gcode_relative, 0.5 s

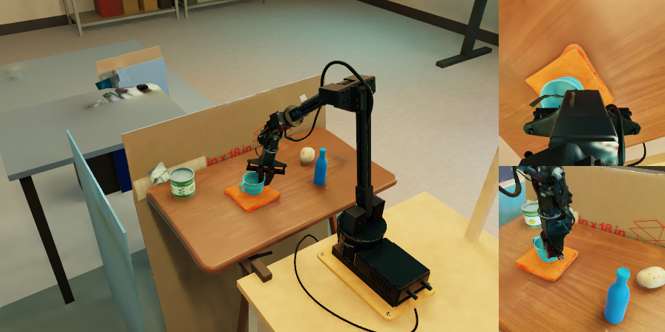R 292 50 48, 8 14 -99, -52 -84 -16, 5. Camera -459 573 735, 69 -44 -58, -54 -84 0

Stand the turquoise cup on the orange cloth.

G91 G1 X3.4 Y-2.4 Z1.6 A-0.1 B-1.1 C0.0 S24.2
